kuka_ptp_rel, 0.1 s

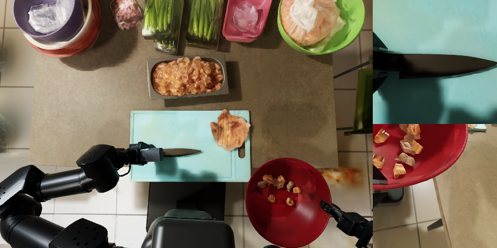R joints 98 -36 -78 -122 -71 51 42, 85 -517 105, 36 37 -86, -5 -91 -41, 5. L joints -22 70 -53 -151 24 68 -34, 239 164 27, 4 -38 -93, -100 -9 0, 27. Camera 294 16 930, 8 1 -100, 6 -100 -1

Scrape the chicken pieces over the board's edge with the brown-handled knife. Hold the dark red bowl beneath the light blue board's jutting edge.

R: PTP_REL {A1 -1.65, A2 -1.76, A3 -0.88, A4 1.39, A5 -4.01, A6 2.69, A7 -4.30}
R: GRIP(0.0)
L: GRIP(0.0)
